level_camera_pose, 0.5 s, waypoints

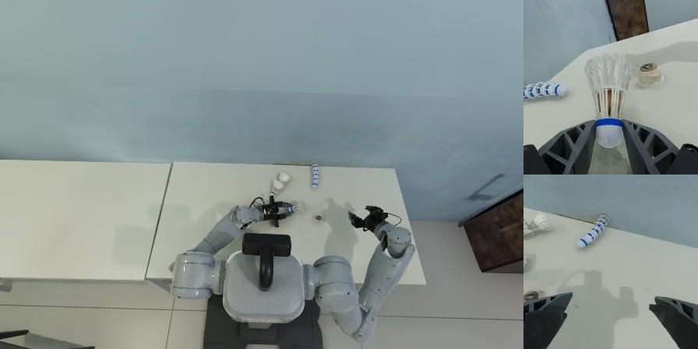R 457 1112 496, -24 58 78, 95 -2 31, 79. L 169 1214 550, 92 29 27, 18 30 -94, 22. Camera 1245, 2 85 52, 100 -2 0
R614778374476558578595498531079 L542804388592529527518530406022

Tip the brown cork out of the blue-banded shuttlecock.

L542805388585539535516544412010
